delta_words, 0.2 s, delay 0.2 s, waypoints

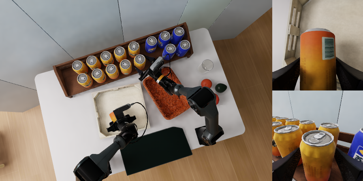R 23 1013 319, -75 13 65, 66 0 75, 76. L -99 1064 -14, -33 93 15, 88 24 41, 66. Camera 1152, 0 99 15, 100 0 0

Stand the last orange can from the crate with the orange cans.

R right 16 down 1 near 14 tipnear 2 cw 1 tipright 2 open 1 L left 31 up 4 near 1 tipnear 10 ccw 34 tipright 15 close 41
